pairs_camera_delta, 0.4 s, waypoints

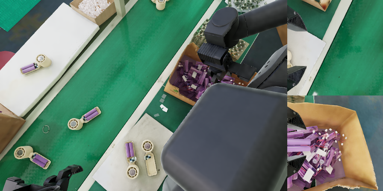R 367 -64 737, 56 27 79, -52 85 8, 57. L -251 324 612, 13 27 95, 15 -96 25, 75. Camera 851, 0 -25 -97

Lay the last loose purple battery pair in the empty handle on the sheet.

R: position x=+7 y=+1 z=+37 rotation rx=-1.9 ry=-2.0 rz=-0.1 grip=+1 | L: position x=+0 y=+0 z=+0 grip=+1
